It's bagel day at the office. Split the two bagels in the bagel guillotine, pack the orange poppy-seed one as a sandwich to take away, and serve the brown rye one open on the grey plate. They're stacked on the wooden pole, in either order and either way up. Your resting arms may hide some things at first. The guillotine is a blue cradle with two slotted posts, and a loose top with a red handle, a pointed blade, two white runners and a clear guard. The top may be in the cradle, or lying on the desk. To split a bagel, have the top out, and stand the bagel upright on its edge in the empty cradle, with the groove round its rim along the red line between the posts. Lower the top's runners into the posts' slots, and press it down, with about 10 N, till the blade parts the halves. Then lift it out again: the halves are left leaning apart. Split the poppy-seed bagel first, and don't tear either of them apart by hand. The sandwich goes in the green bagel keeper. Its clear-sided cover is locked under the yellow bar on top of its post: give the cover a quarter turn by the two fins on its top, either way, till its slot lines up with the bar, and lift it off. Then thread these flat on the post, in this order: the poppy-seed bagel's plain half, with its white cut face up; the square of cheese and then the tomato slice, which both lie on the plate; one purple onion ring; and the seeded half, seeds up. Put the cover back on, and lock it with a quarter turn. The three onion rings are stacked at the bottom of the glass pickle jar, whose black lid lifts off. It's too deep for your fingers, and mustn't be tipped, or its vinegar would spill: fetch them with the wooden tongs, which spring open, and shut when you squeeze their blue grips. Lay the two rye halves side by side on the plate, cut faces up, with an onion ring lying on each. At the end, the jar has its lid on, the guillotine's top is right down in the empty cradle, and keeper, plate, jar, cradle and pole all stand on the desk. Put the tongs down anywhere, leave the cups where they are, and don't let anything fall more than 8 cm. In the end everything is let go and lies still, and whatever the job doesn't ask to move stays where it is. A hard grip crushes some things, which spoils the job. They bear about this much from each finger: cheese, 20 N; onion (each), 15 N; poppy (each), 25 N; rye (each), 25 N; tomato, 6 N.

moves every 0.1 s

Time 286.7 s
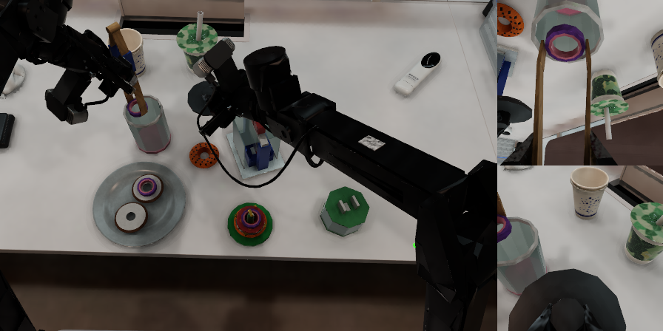C562 R482648366433550555563499578020 L452635364535586537427501568036

R464504502 L499492478
R464505501 L498497468499500500500
R465506501498501499490 L498499465499500500500
R480504501 L498504467500499501500
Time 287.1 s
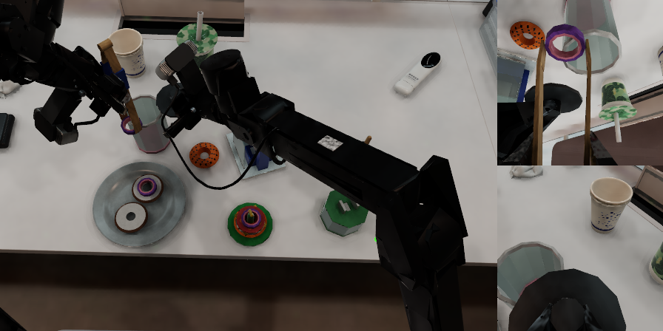C562 R468650366432550554562499578020 L451634353535587535427502569036

R495503501 L497510466
R502501502 L497510470500499501500
R503500503 L497512472
R502500502 L498515470499499501500
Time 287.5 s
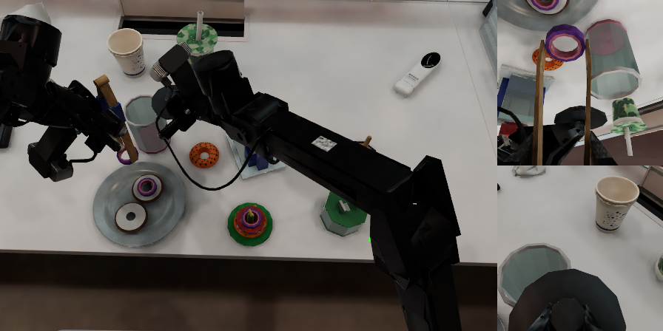C562 R467650366433551554562499578020 L450639340534588534427502568036

R502500501 L498515472
L498516473
L497519474500499500500
L498518476499499501500
